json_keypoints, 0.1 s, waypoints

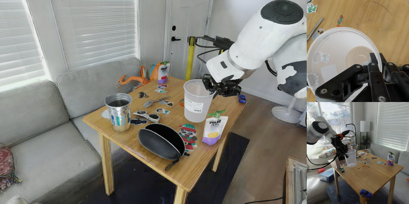R 465 5 132, 37 -42 -83, -92 -28 -27, 9. Camera 338 592 441, 47 -71 -53, -83 -56 1
{"arm": {"points": [421.3, 54.6, 231.5, 478.4, 8.6, 135.4, 451.9, 0.6, 127.8]}}

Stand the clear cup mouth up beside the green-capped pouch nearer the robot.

{"arm": {"points": [429.4, 43.0, 227.3, 481.0, 6.2, 124.3, 453.5, -1.1, 117.3]}}
